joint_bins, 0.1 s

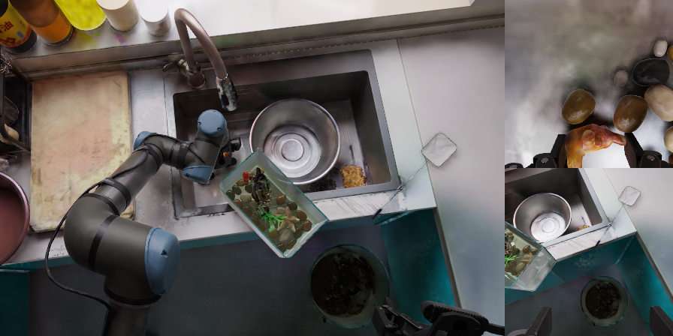R joints -73 -55 -111 -78 83 15, 377 -367 414, 48 0 -88, -1 -100 0, 88. L joints -95 -152 -73 -43 90 151, 743 107 -183, 0 -1 -100, -41 91 -1, 58. Camera 362 -83 1216, 24 5 -97, 21 -98 0

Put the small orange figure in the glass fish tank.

128 128 128 128 128 128 255 128 128 128 128 128 128 50
